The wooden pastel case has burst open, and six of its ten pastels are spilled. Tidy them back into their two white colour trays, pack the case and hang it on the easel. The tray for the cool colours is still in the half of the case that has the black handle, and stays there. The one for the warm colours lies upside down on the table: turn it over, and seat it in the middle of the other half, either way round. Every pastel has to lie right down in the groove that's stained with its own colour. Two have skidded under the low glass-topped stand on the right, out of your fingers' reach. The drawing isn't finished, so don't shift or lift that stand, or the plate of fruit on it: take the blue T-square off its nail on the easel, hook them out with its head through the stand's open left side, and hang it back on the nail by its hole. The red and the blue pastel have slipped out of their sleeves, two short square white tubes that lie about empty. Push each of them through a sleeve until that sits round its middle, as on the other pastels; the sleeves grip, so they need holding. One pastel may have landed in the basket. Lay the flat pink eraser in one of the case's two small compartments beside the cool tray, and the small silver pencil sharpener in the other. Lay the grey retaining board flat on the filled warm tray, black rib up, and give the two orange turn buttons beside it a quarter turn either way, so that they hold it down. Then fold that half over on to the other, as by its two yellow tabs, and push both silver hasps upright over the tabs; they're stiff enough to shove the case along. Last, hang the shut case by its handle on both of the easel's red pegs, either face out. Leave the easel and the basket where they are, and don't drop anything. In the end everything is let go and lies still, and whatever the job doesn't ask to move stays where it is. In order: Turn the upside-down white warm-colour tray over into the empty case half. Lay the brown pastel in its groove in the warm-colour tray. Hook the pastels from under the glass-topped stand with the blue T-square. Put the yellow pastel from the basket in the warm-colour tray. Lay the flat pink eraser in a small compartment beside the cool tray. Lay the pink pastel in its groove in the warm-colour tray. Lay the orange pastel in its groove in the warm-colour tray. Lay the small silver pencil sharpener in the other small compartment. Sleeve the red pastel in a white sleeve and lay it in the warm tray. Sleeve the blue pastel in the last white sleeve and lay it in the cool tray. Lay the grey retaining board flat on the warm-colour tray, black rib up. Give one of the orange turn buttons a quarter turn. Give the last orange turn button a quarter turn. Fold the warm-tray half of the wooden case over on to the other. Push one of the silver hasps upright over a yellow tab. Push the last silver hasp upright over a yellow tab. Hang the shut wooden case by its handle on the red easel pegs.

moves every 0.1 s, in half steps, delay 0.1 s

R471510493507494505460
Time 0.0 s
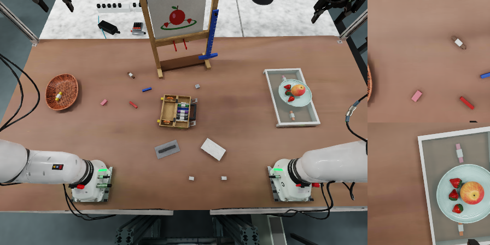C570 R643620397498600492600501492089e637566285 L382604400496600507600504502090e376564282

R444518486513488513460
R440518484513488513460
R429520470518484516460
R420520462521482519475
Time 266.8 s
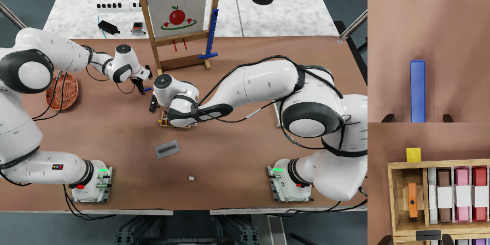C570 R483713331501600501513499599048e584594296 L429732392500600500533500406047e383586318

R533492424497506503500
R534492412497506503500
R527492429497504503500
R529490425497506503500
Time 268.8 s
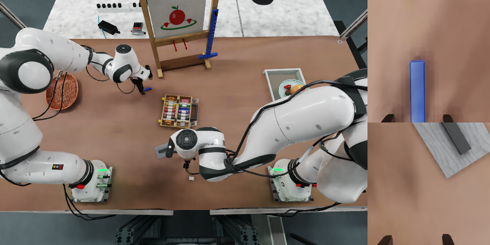C570 R505714274502600501519498598048e597574274 L429732392500600500533500406047e383586318

R518482428495506504500
R518484428495508504500
R519484419498508504500
R519484419498506504500
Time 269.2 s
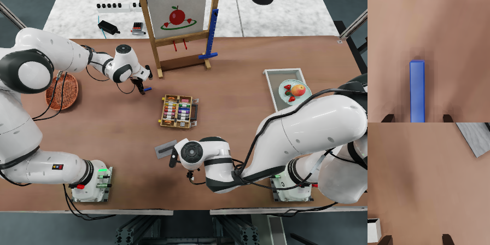C570 R509714265502600501520499598048e599572271 L429732392500600500533500406047e383586318

R514484432497506505500
R511486441497506505500
R507488452495506504500
R504490458495506504500
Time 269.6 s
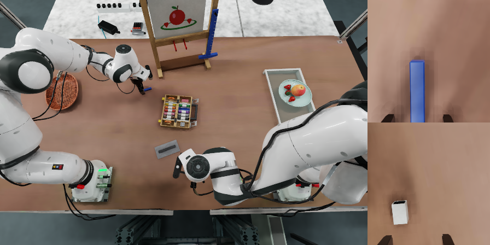C570 R513714255502600501521498598048e600571267 L429732392500600500533500406047e383586318

R498490466495506504500
R493494472495506504500
R492498478495504504500
R489502480498504504500
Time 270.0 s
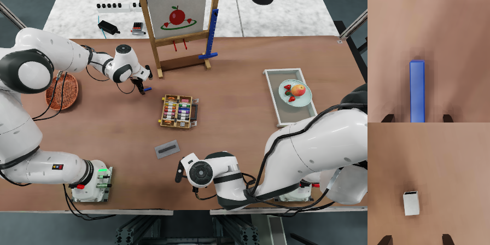C570 R514715253502600501522499598048e601571266 L429732392500600500533500406047e383586318

R488504482498504504500
R486504486
R484506490
R481510495
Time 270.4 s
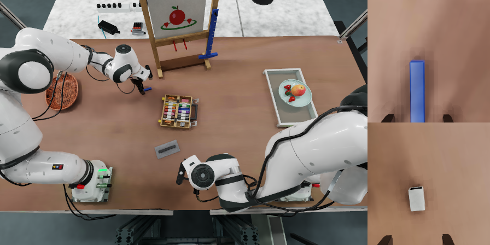C570 R516716251502600501523499597048e601571266 L429732392500600500533500406047e383586318

R479510497
R479508497
R477506498
R476506496
